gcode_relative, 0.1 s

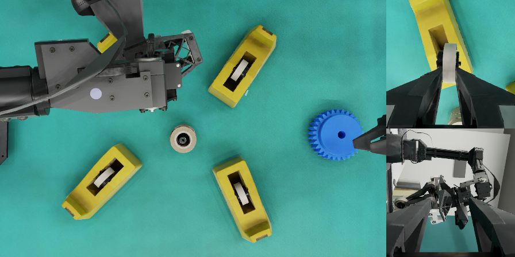R -10 -228 233, -23 97 12, -8 -14 99, 37. L 111 96 169, 29 19 -94, 40 -91 -7, 11. Camera -1 13 722, 2 0 -100, 1 -100 0

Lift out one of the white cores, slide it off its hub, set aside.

T1 G91 G1 X0.0 Y0.0 Z0.0 A0.0 B0.0 C0.0 S36.8
T2 G91 G1 X0.4 Y-2.5 Z2.8 A0.4 B-1.4 C-5.8 S0.0
